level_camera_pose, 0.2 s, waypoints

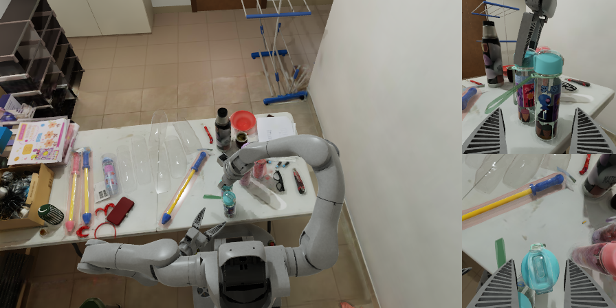R -33 1263 637, -20 96 22, 74 0 67, 82. L -93 1330 482, 54 24 80, 83 -1 -56, 114. Camera 1472, -1 84 54, 100 1 0
R492816409480596522574500567082 L477833370554524580583499444114

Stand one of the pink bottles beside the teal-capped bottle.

R492815409480596522574500567084 L477833370554524580583499444115
